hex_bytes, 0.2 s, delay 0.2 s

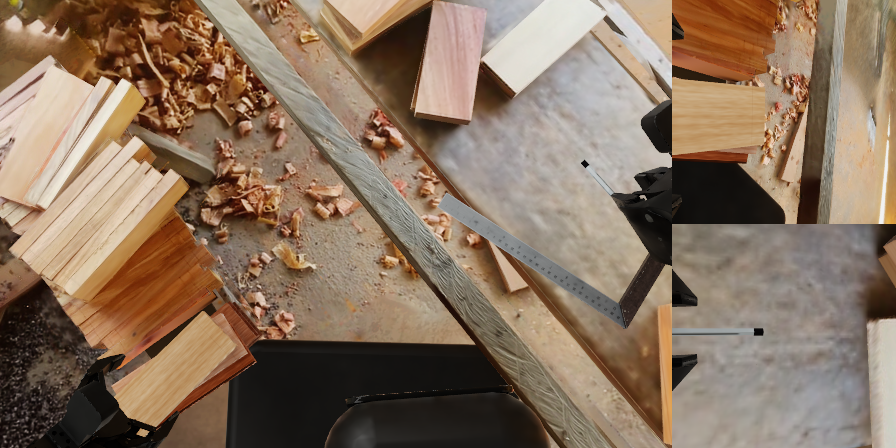R 401 934 223, -23 93 27, 78 0 63, 35. L -260 1046 -29, 51 70 51, 71 0 -71, 104. Camera 991, 0 98 19, 100 0 0

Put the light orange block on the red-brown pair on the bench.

800800800800800800A8779280A85D7FF7F97FE156
